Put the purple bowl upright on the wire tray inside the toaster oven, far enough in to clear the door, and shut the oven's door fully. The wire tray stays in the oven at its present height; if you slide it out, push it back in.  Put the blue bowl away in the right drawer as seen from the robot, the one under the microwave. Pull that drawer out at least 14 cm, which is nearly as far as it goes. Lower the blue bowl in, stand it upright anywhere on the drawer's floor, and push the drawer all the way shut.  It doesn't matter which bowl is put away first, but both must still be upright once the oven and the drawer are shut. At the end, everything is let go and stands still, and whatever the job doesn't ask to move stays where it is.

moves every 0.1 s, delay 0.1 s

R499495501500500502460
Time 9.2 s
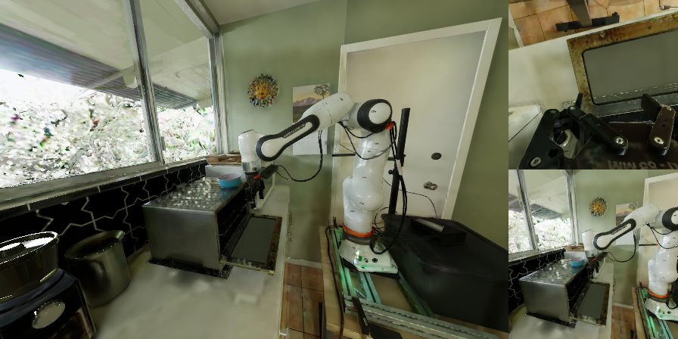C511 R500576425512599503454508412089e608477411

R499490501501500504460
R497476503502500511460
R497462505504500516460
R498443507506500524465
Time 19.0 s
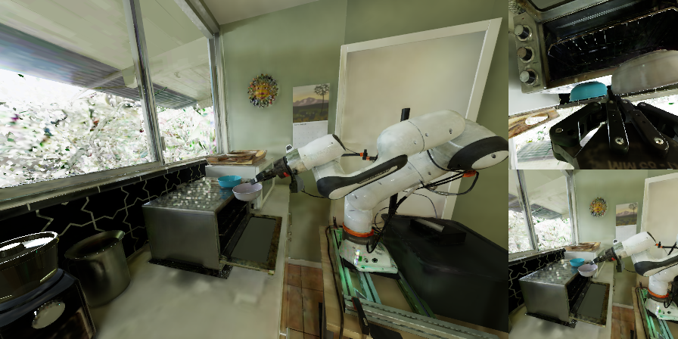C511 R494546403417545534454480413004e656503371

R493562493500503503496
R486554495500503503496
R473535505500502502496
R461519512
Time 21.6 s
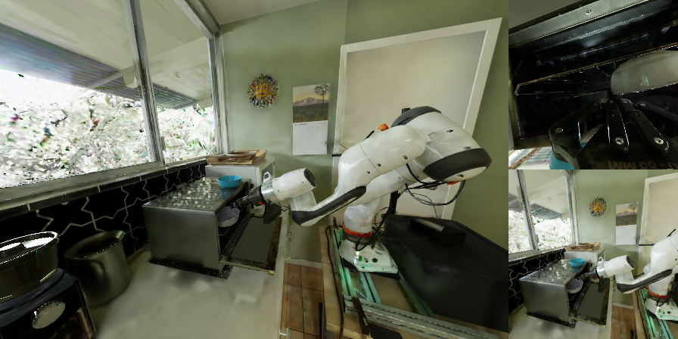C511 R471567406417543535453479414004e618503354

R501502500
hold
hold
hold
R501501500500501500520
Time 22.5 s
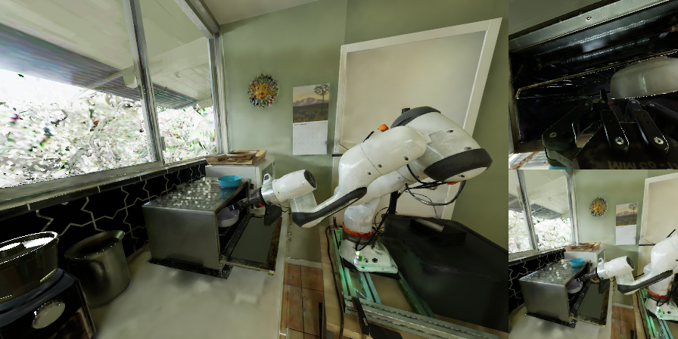C511 R471569405417544535453480414024e618503354

R500494503
R500495502
R500495502
R500496501
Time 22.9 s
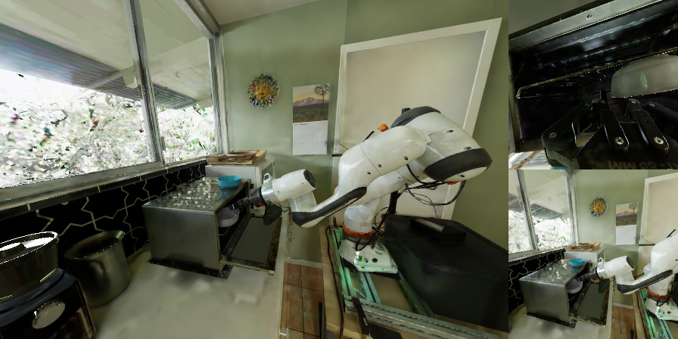C511 R471568406417543536452479415024e618503354

R500497500
R500498499
R500499499
R500499498
R504496496
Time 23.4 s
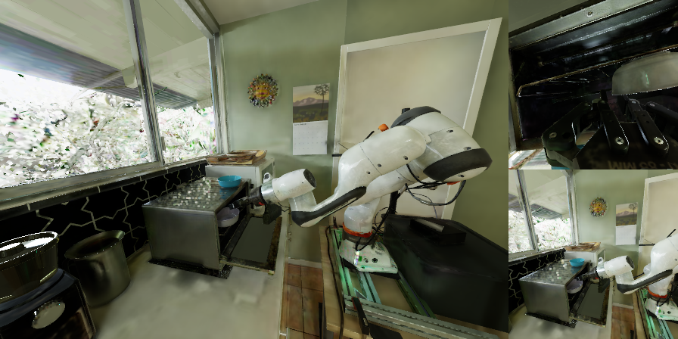C511 R471567406417543536452479415024e618503354

R508493494
R517488490
R526485486
R537486480
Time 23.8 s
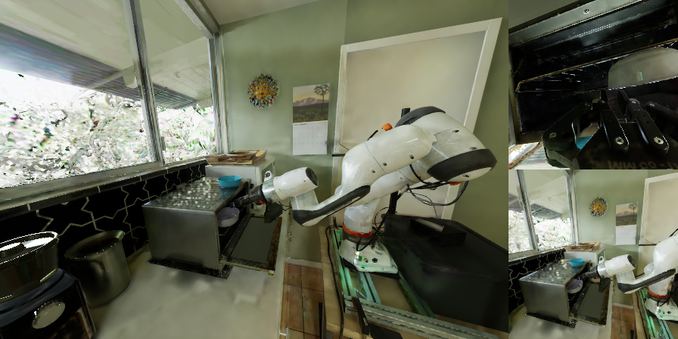C511 R473564403417543536452479415024e625503355

R545488475
R547497471502499498516
R548504469504498497516
R534522472509494491514
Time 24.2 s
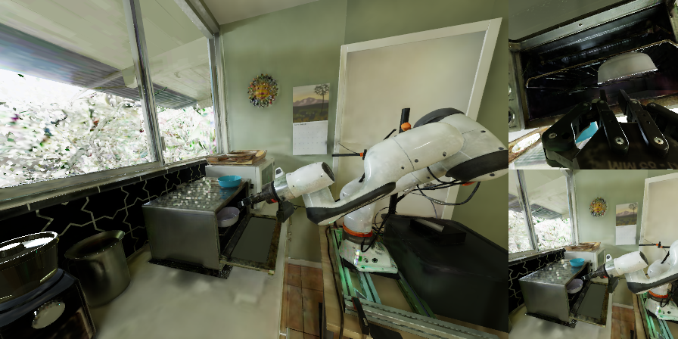C511 R485562393417544534453480414036e640505358

R520536477513490486500
R497537490513490485500
R478535499511491486500
R463527507507494489500
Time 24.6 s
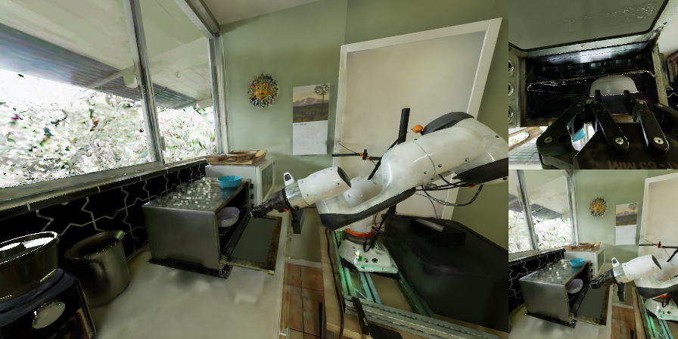C511 R490568387419548534458493409040e647507359

R452518509503495493500
R451511508500496495500
R455508506498496497500
R460507504498496497500
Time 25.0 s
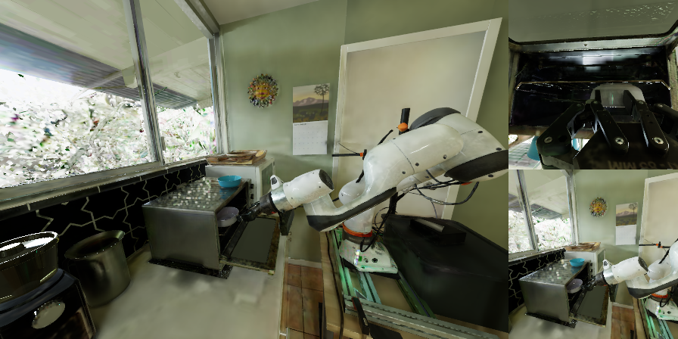C511 R478572392422551536459501409040e631503356

R463507502498496498500
R468507501498496498500
R471506500498496498500
R479505498499496499500
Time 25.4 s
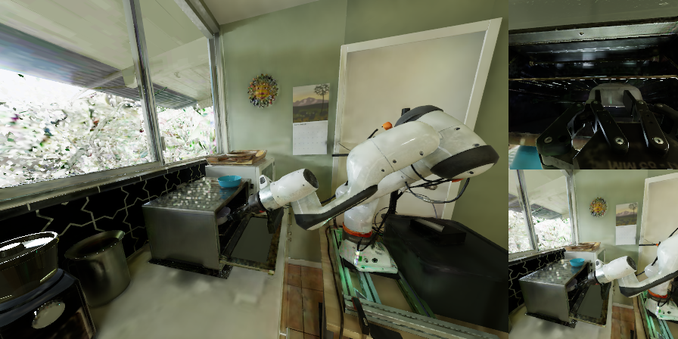C511 R470572394422552535459501409040e622502356

R486504496499496499500
R491504495499496499500
R494505494499496499500
R495505495498497499500
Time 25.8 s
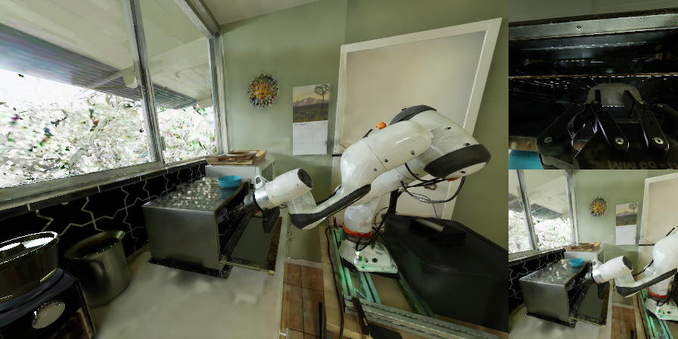C511 R467572395422552535460501409040e618501356

R495505495498497499500
R495504497498497499500
R496503498
R497501499
